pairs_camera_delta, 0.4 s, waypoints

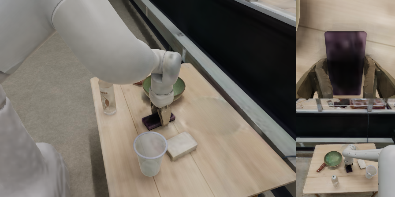R 49 83 870, 0 78 63, 49 55 -68, 64. Camera 621, 0 -78 -62

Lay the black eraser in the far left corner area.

position x=-1 y=-22 z=-19 rotation rx=-0.5 ry=+0.0 rz=+0.0 grip=-41
